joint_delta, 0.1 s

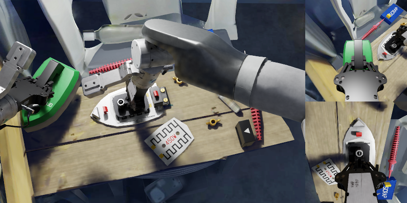R joints 82 8 -102 -59 34 40 55, 481 43 102, -2 26 -97, 100 4 -1, 8. L joints -69 65 81 -93 -69 35 -17, 535 233 196, 54 -46 -71, -65 -76 0, 22. Camera 124 68 1119, 32 -7 -95, -22 -97 0

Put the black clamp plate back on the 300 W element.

R491497498506498495493492 L500500500500500500500478
